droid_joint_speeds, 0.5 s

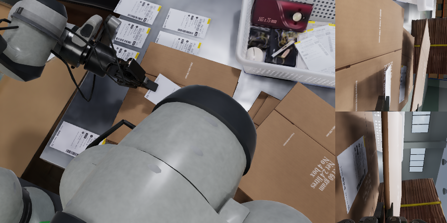R joints 59 39 24 -162 -69 84 112, 222 -226 90, 88 -48 -3, 3 -2 100, 7. L joints 18 21 -7 -143 -73 109 72, 396 120 106, 1 -94 -34, 1 -34 94, 2. Camera 68 -68 852, 35 16 -92, 38 -92 -1

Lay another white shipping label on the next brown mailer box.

[-0.04, -0.02, 0.00, -0.02, -0.07, 0.08, -0.02, 1.00, -0.06, -0.10, -0.02, -0.05, 0.00, 0.13, -0.07, 0.80]
